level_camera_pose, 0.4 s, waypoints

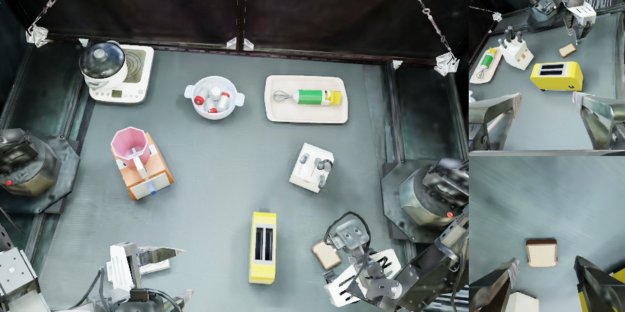R 239 825 113, -20 92 34, -89 -3 -46, 59. L -72 634 79, 76 53 37, 17 39 -90, 59. Camera 877, 2 91 41, 100 -2 0
R560706278480592534411497454059 L482658270576553537517539410059

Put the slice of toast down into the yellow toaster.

R560711281481591536411500454060 L482658270576553537517539410060
